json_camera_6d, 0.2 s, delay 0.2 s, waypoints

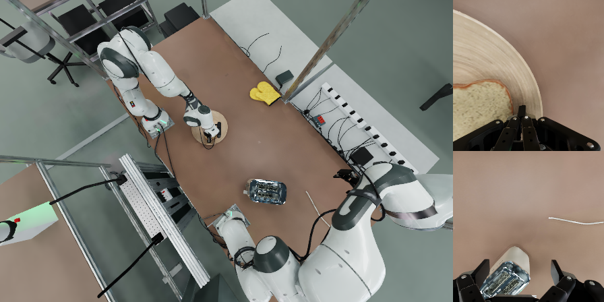R 561 162 647, -5 19 98, 56 82 -13, 89. L -133 -84 1077, 0 45 89, 3 89 -45, 1. Camera 1094, 1 -17 -99
{"right": {"position": [0.561, 0.162, 0.647], "rotation": [0.825, -0.546, 0.147, 0.563, 0.815, -0.134], "gripper": 0.089}, "left": {"position": [-0.133, -0.084, 1.077], "rotation": [1.000, -0.024, 0.012, 0.027, 0.892, -0.452], "gripper": 0.001}}

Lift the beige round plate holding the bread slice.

{"right": {"position": [0.561, 0.162, 0.647], "rotation": [0.825, -0.546, 0.147, 0.563, 0.815, -0.134], "gripper": 0.089}, "left": {"position": [-0.138, -0.104, 1.092], "rotation": [1.000, -0.020, 0.007, 0.021, 0.887, -0.461], "gripper": 0.000}}
